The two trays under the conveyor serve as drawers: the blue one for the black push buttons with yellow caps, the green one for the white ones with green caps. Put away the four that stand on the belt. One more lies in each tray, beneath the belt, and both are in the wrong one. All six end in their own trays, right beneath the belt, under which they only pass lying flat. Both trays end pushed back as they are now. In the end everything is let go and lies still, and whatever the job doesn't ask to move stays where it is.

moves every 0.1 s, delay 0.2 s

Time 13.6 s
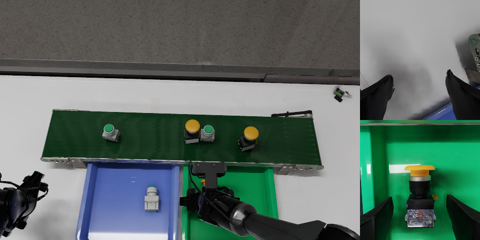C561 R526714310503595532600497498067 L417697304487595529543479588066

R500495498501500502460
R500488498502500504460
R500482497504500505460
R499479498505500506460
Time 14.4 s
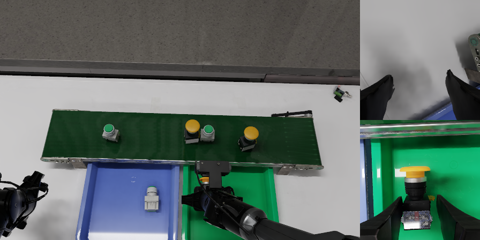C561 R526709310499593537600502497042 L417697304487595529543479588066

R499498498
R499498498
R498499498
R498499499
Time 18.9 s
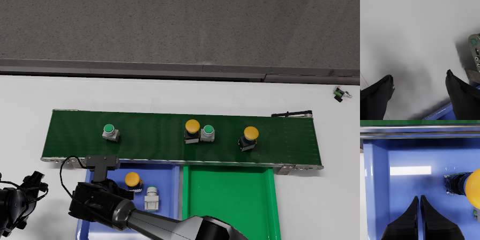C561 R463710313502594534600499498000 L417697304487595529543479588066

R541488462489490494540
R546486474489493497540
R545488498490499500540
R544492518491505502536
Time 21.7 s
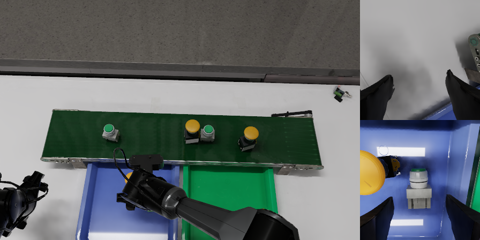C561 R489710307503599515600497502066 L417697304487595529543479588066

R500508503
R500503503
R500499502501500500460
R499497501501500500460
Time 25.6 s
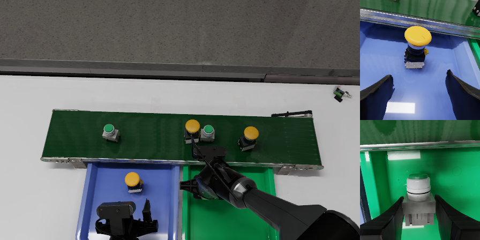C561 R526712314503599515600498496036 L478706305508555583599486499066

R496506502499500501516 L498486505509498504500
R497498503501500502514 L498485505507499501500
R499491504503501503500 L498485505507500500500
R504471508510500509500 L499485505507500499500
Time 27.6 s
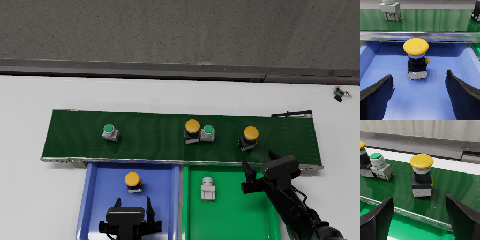C561 R555689331472535589595499530066 L478704307500544590600499500066

R500495506505501504500
R500495506505501504500
R500493506505502504500
R500492505505502503500
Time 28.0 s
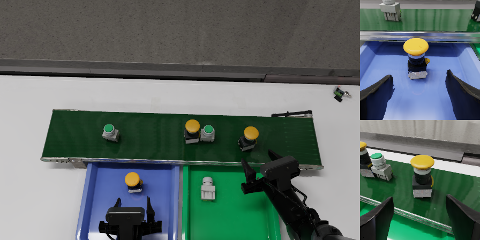C561 R555690331471534589595499531066 L478704307500544590600499500066

R500493503504501502500
R499495502
R498498500
hold
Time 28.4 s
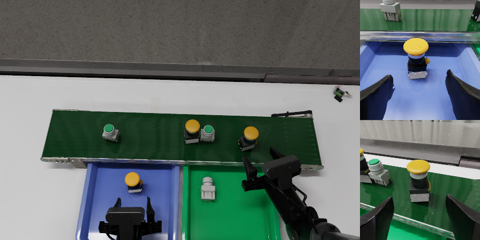C561 R555688332472530591596500529066 L478704307500544590600499500066

hold
hold
hold
L499502504499501501500
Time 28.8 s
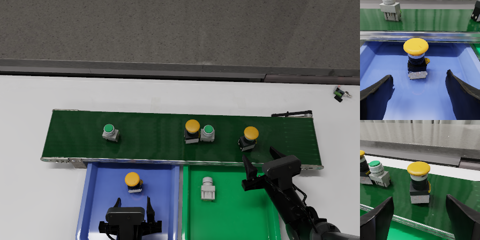C561 R555688333472529591596500529066 L478704307500544590600499500066

L498504507498502502500
L496510517495504503500
L494515526492506503500
L496517532493506503500
L499516533494506502500
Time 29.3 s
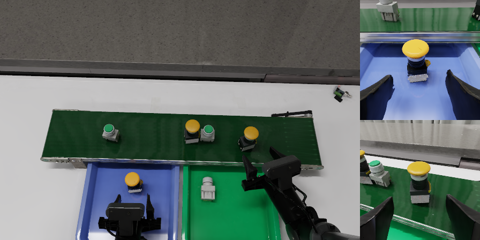C561 R555688333472529591596500529066 L478705310502546589600500498066

L501513526496504501500
L504510519497502499500
L506505512
L505503508
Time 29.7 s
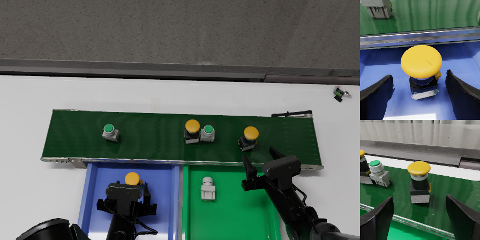C561 R555688333472529591596500529066 L476710319506551586600504491066

L504500505500498498460
L503499504500498497460
L503492504501498496460
L503486504502499494460
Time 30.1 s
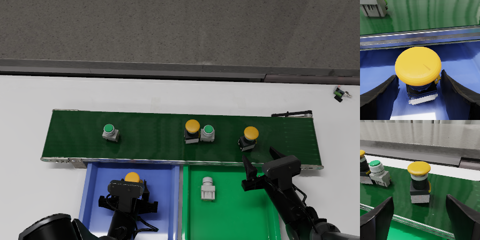C561 R555688332472529591596500529066 L477711320507552585599504490047

L503480503503499493460
L502477503503499492460
L500484503502499494490
L500491503501499496490
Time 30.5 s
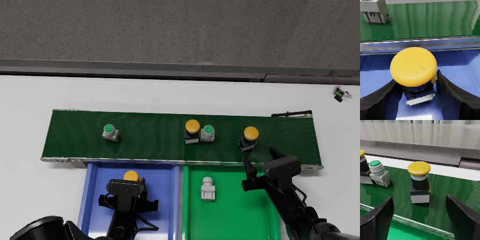C561 R555688332472529591596500529066 L477707321509550586600499490041

L500496502
L501497502
L501497502
L501498502
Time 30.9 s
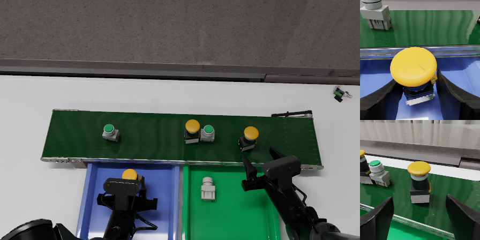C561 R555688332472529591596500529066 L477705321510548587599496490041

L501499502
L501499501
L502499501
L502499501
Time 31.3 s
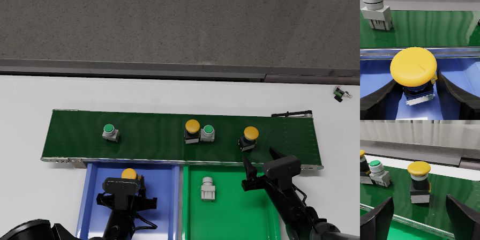C561 R555688332472529591596500529066 L477704321510548587600495491041

L502499501
L501499501
hold
L501499500498500498490
L500500499495500496490
L498501495488501492490
L495503492482502488490
L490507485476503486490
L486512479471504486490
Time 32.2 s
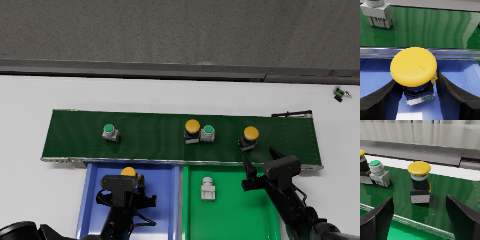C561 R555688332472529591596500529066 L477703321513554583599488493041

L483515475467504489490
L483517473465504492490
L483519472463504497490
L485518474462504499490
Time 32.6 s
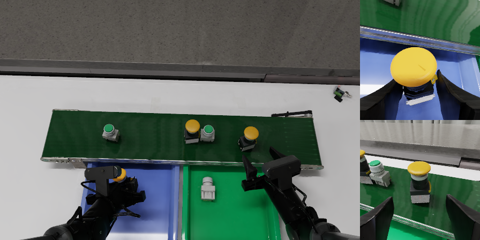C561 R555688332472529591596500529066 L472705317524573564595470498041

L485516476460506504490
L484516475457507507490
L481517473454510513490
L480517469452511516490
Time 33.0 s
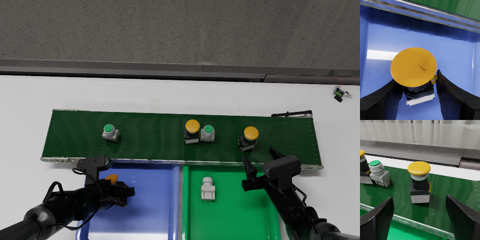C561 R555688332472529591596500529066 L467707313526591533595471506041

L480514468454512519490
L481511468457511520490
L484507469465508516490
L487503469472506513490
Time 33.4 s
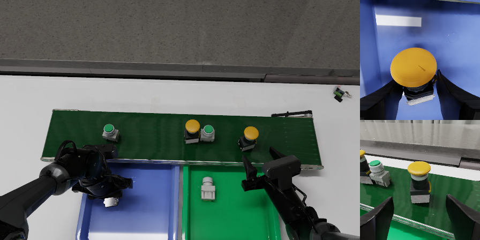C561 R555688332472529591596500529066 L462711311510599494599490502041

L492502470479503509490
L494502471482502506490
L494500471485501504514
L494497471486501503514
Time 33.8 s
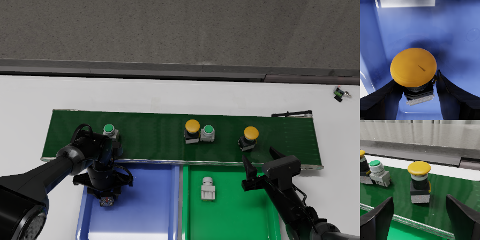C561 R555688332472529591596500529066 L460713311499598479600501498041

L494492473489500502512
L495486475491500502500
L499469481498501499500
L503456486504502497500
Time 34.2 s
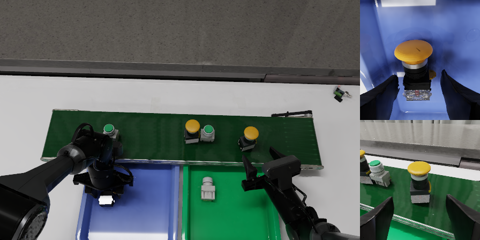C561 R555688332472529591596500529066 L460712312499598479600501498053

L512441494514505494500
L520434501521508492500
L531441510528512491500
L539451519532515490500
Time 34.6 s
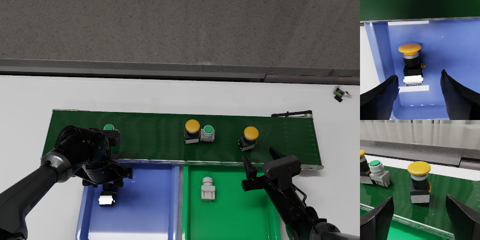C561 R555688332472529591596500529066 L463697315505600498600494494053

L545471526535518491500
L547486530536519492500
L548498531536520493512
L550502533537521493512
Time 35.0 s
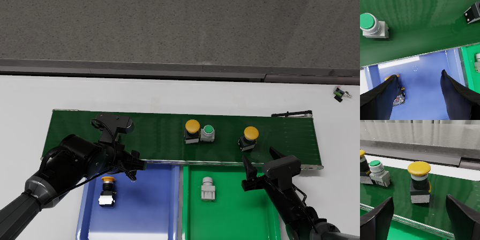C561 R555688332472529591596500529066 L477680325522590537596487474053

L550504529536521491507
L549504525534521489500
L542502516531520487500
L537499510529519486500
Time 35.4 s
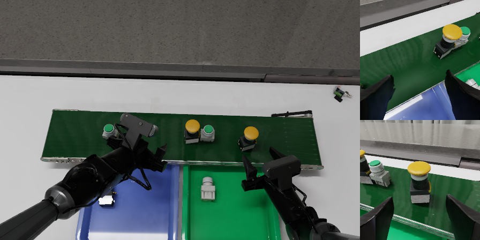C561 R555688332472529591596500529066 L492680336542566563586494449065

L528497504523516487500
L520495501519513487500
L509494500513508490500
L503494500509504492500
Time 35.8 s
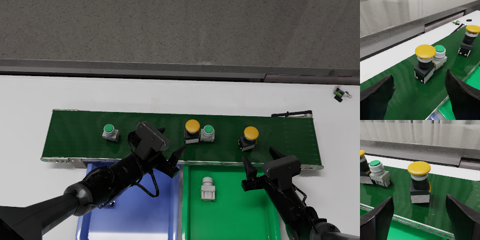C561 R555688332472529591596500529066 L505682339564539566572499431065

L500495501505501495500
L499496501503500497500
L498497501
L498497501
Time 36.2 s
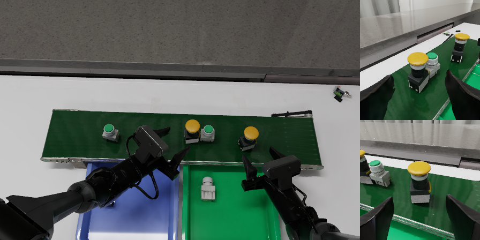C561 R555688332472529591596500529066 L507681339571529564567500426065

L497497501
L498498501
L498498501
L499498501
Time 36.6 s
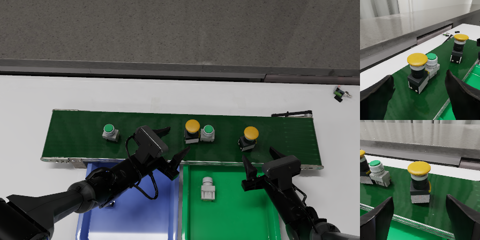C561 R555688332472529591596500529066 L507681338571528564567501425065

L499499501
hold
hold
hold
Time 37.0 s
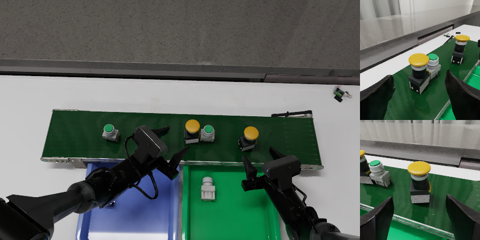C561 R555688332472529591596500529066 L506681339571527565567500426065

L502500502
L504501504
L509505509
L514507514500499500500
L520508521
L525508524
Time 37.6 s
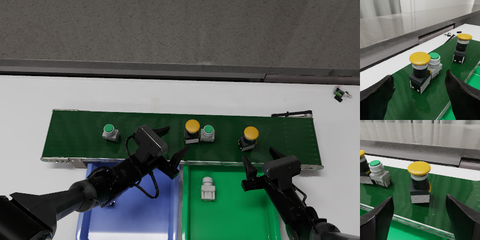C561 R555688332472529591596500529066 L507683340570528565568500427065

L524508522
L522507519
L517504514
L513500510
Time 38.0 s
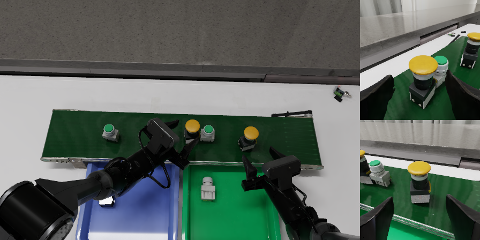C561 R555688332472529591596500529066 L513687347570528566569500428065

L509497505
L507495502
L506494501
L505493501
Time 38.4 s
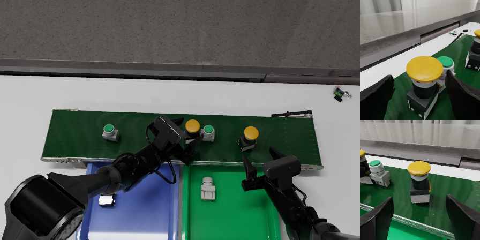C561 R555688332472529591596500529066 L516689350569528566569500428065

L505493501
L505493500
L504494500
L502496500
L501496500
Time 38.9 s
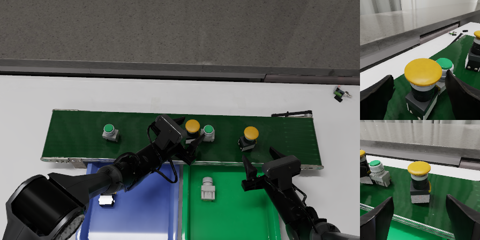C561 R555688332472529591596500529066 L517689350570528566569500428065

L500497500
L500497500
L500497500
L500498500
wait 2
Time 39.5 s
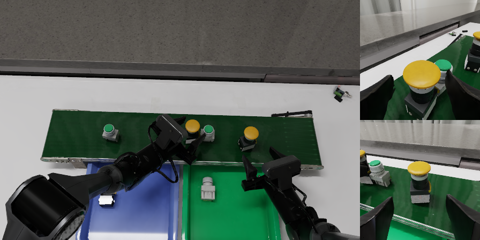C561 R555688332472529591596500529066 L517688350570528566569500427065

hold
L500499500500499500460
L500499500500499500460
L500500500500500500460
L500501500500500500468
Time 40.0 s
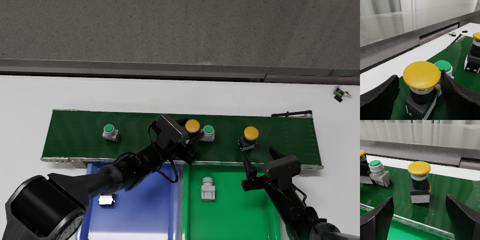C561 R555688332472529591596500529066 L517688350570528566569500427042

L500501500500500500473
L500501500500500500473
L500501500500500500473
L498494500501499499490
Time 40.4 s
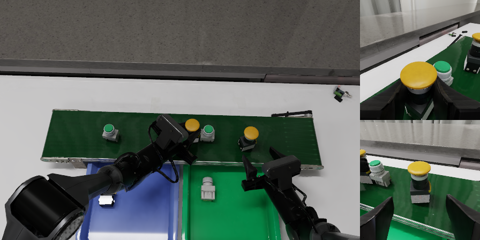C561 R555688332472529591596500529066 L517688350570528566569500427027

L497486499502499498490
L496480499503499497490
L495477498504499497490
L496486498
L497494498
L498499498
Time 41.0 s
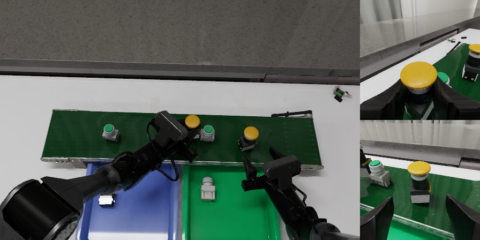C561 R555688332472529591596500529066 L517682350570523567569501428027

L497500498
L497500499
L498500499
hold
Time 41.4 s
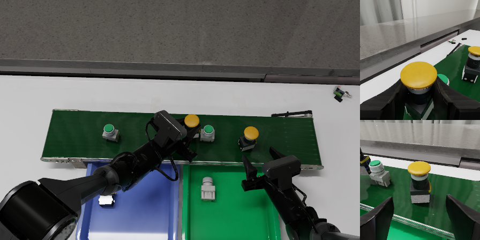C561 R555688332472529591596500529066 L517681350570523568569501428027

hold
hold
hold
hold
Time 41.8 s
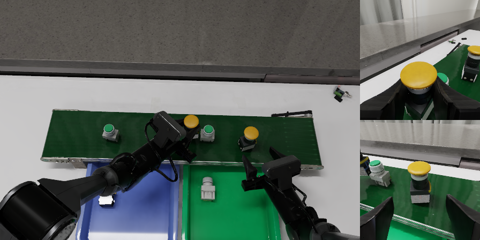C561 R555688332472529591596500529066 L517681350570523568569501428027

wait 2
L500500500499500501490
hold
L497501498495497503490
L494502496492495505490
L487503488486492507490
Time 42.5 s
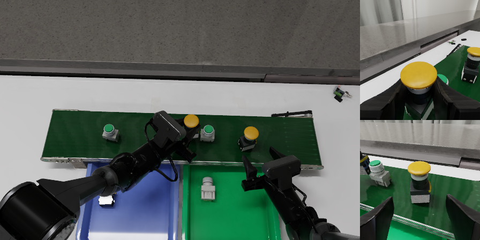C561 R555688332472529591596500529066 L516680350570523568570501428027

L483505480481491509490
L476508468474490510490
L471509460468489510490
L465512452463489509490
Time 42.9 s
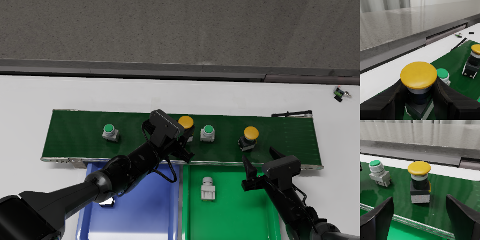C561 R555688332472529591596500529066 L512679346561537570576497435027

L462514447460490507490
L460524444455491506490
L459533443452492506490
L459548448449492506490
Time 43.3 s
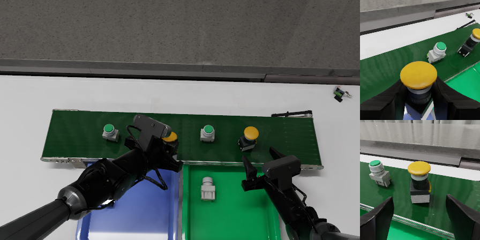C561 R555688332472529591596500529066 L500677332549564559585481451027

L461557451448492507490
L466566459450492507490
L470575463450493508490
L477570469458494508490
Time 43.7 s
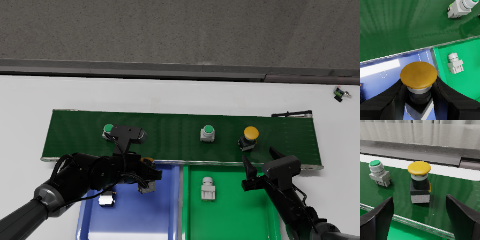C561 R555688332472529591596500529066 L487687319540587528591467475027

L482561472465496507490
L489544476474499505490
L493533477479501504490
L496523478483502503490
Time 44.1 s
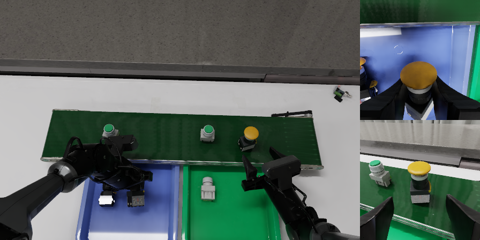C561 R555688332472529591596500529066 L479706316532595502595469495027

L498517478484502502490
L498511478486502501528
L498507477487502501528
L497504477488502501523
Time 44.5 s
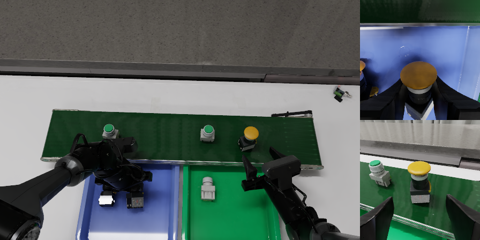C561 R555688332472529591596500529066 L478710316530595498595470497029

L497502477489502500505
L485494476491498499500
L473488475492494499500
L452483470493486498500
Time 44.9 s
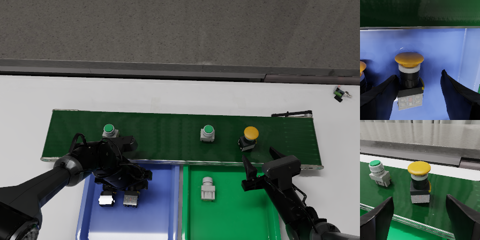C561 R555688332472529591596500529066 L478709317531595500595469498054

L437481467494480498500
L427486465494473498500
L424492464493469497500
L424502463491466496540
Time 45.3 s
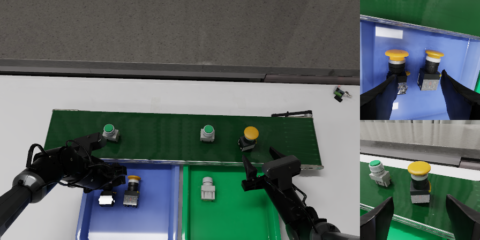C561 R555688332472529591596500529066 L462698316532593515593466514054

L426509462489464495540
L434513464488466493532
L442515466488468492513
L463516470488477491500
